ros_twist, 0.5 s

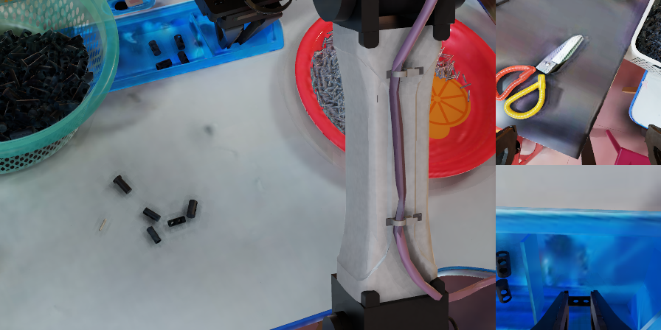R 354 -467 2, 1 0 -100, -37 -93 0, 15. L 270 271 312, 47 0 -88, 1 -100 1, 90. Camera -16 97 765, 27 -49 -83, -74 -66 15

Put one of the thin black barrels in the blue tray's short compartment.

right_twist: {linear: {x: -0.003, y: 0.000, z: 0.000}, angular: {x: 0.00, y: 0.00, z: 0.00}}
right_gripper: {position: 0.011}
left_twist: {linear: {x: 0.000, y: 0.000, z: 0.000}, angular: {x: 0.00, y: 0.00, z: 0.00}}
left_gripper: {position: 0.090}
